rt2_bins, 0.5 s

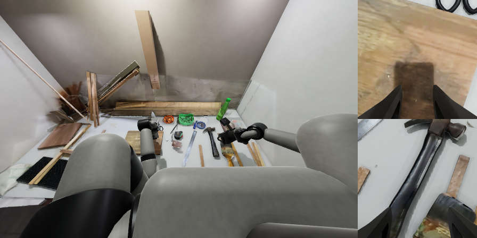R 432 -220 125, 46 21 -86, 43 -90 0, 56. L 472 255 66, 32 10 -94, 25 -97 -1, 31. Base. Camera 63 61 677, 70 0 -72, 0 -100 0

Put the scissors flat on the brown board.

0 128 128 128 128 128 128 95 128 128 128 128 128 128 167 146 123 128
